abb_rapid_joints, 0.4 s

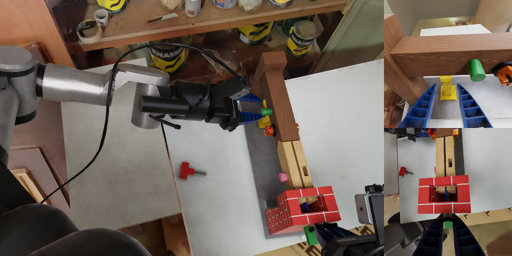R joints -64 -91 51 -124 76 -55 91, 360 -151 183, 24 49 -84, 75 -64 -16, 14. L joints -40 62 -55 -99 18 8 45, 524 108 85, 70 -60 -38, -65 -76 0, 37. Camera 152 -21 775, 29 28 -91, 69 -72 0
T_ROB_R: MoveAbsJ [-64.0,-90.7,51.4,-123.5,75.7,-54.6,90.9], vmax, fine, tool0;
T_ROB_R: g_MoveTo 13.8;
T_ROB_L: MoveAbsJ [-39.9,61.8,-55.2,-99.1,17.5,8.3,44.8], vmax, fine, tool0;
T_ROB_L: g_MoveTo 36.9;

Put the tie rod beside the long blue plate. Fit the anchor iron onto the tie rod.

T_ROB_R: MoveAbsJ [-63.9,-90.4,52.1,-125.0,78.5,-53.8,92.8], vmax, fine, tool0;
T_ROB_R: g_MoveTo 0.0;
T_ROB_L: g_MoveTo 37.7;
